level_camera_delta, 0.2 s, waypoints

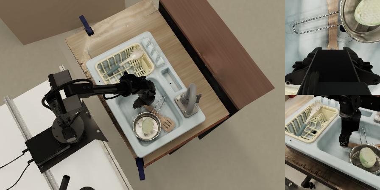R 6 969 281, 1 100 1, -69 1 -72, 38. Camera 1031, 0 96 30, 100 0 0

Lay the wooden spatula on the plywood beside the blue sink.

R497509505500499500504
